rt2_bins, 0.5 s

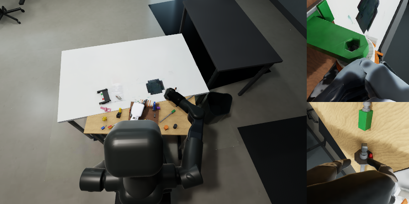R 535 -254 57, -27 -69 -67, 56 46 -69, 27, tips -22 106 164, -24 153 181, -27 98 112, -46 102 113, -63 103 107. L 513 -15 92, 55 -69 -47, 48 -20 85, 53, tips 47 100 159, 49 175 163, 42 111 102, 62 113 95, 77 117 89. Camera -27 -37 1125, 47 -3 -88, -4 -100 2

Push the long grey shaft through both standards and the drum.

0 124 116 108 126 129 129 169 128 128 128 128 128 128 128 128 128 128 128 128 128 128 128 128 128 128 128 128 128 243 128 128 128 128 128 128 128 128 128 128 128 128 128 128 128
